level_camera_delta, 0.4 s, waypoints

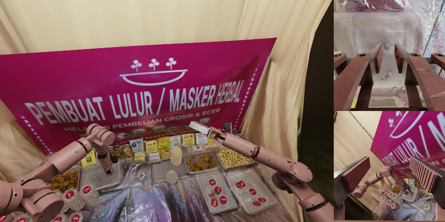R 91 379 392, -88 -13 46, 28 65 71, 68. L -295 793 445, 0 100 0, 31 0 -95, 21. Base. Camera 833, 0 63 77, 100 0 0

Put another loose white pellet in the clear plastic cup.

R500500500500500500501 L500507503499499500502
